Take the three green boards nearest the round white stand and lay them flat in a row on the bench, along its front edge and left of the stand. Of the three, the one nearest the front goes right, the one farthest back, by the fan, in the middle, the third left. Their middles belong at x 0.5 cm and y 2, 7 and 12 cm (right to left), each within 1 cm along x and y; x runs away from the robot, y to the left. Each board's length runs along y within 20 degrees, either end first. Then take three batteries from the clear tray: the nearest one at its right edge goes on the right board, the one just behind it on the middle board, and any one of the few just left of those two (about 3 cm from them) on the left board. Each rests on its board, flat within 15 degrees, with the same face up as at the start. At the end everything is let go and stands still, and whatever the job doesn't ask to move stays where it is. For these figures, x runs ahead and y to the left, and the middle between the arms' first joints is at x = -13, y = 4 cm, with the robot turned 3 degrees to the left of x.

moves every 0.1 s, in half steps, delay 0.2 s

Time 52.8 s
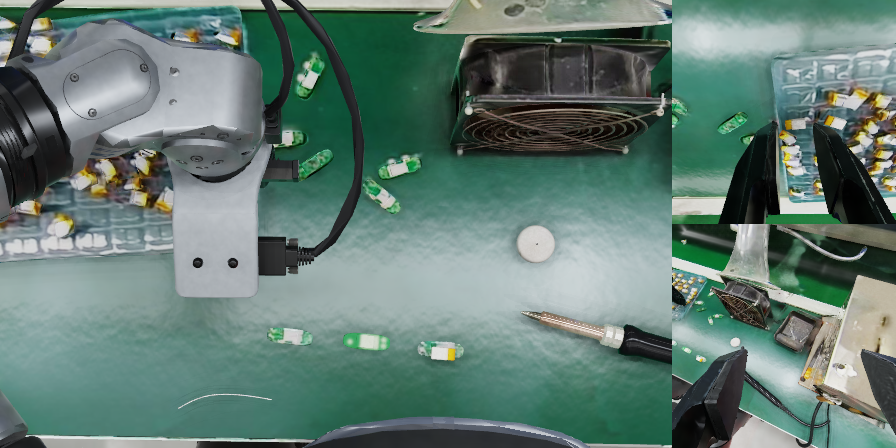C582 R584625261468561572593506537080e591618195 L487686283499600499400499500024e453617263

L499510506
L499506506
L498504504
L500502503
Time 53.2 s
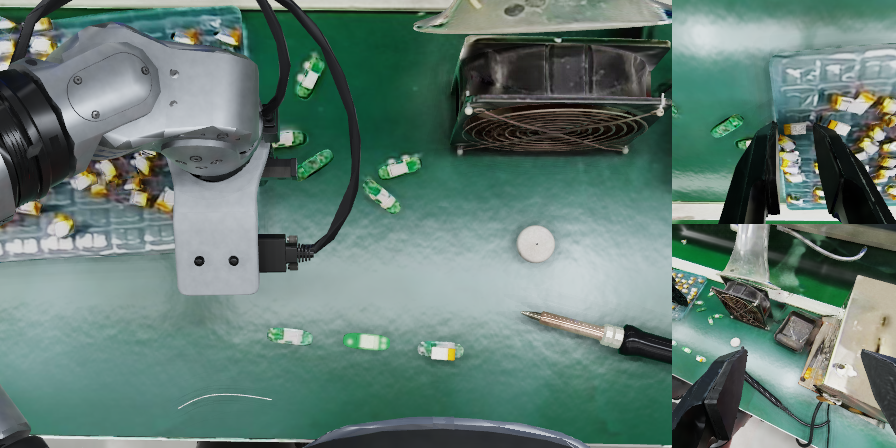C582 R584625261468561572593506537080e591618195 L487688283500600499400500499024e453618263

hold
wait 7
L498498504501498502493
L500498503501498502493
L498498504501498502486
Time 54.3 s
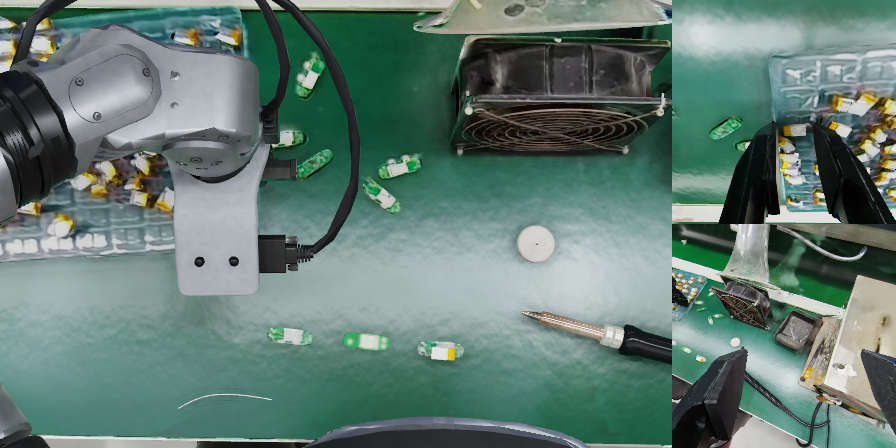C582 R584625261468561572593506537080e591618195 L487688283500600500400500499023e453618263

L497498502501500502490
L496498501501500502494
L496500501500500503495
L497498500498500501495
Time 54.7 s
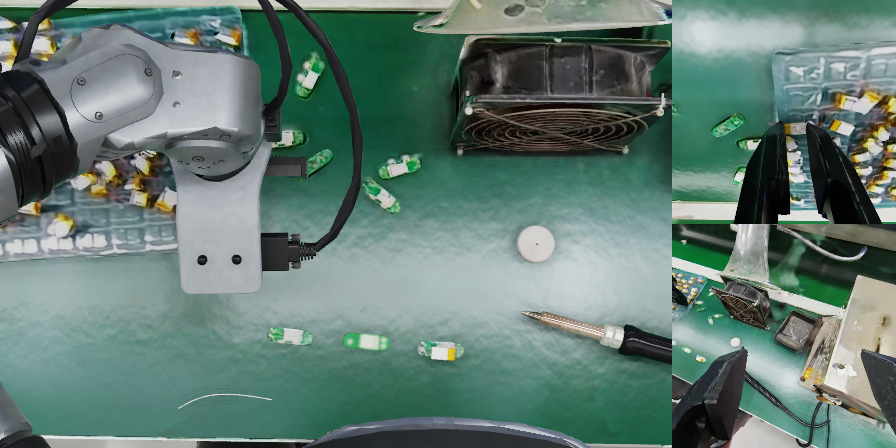C582 R584625261468561572593506537080e591618195 L487688284500600500400500498014e453618263

L496488501498500501504
L496478501
L512472482501500502500
L531472464502504499500
L563480426500508497500
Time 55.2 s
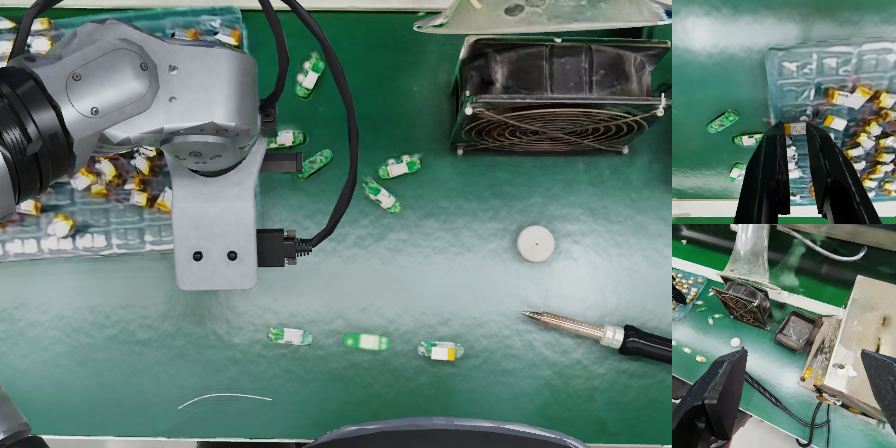C582 R584625261468561572593506537080e591618195 L486687284498600500400498498014e453618263

L579486405500510497500
L591490386499512498500
L590492382499512498500
L570498409500508497500e558552520
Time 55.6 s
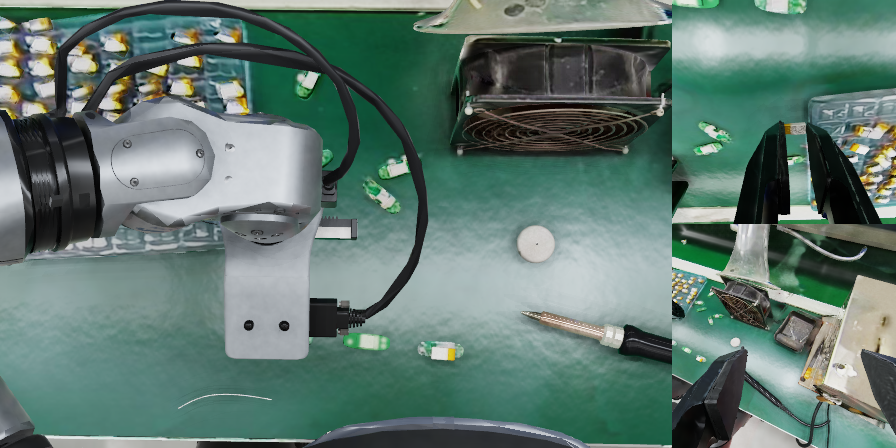C582 R584625261468561572593506537080e591618195 L496685272498600501400498503014e455619264

L550504433e552546512
L525504470
L511502487
L497502495
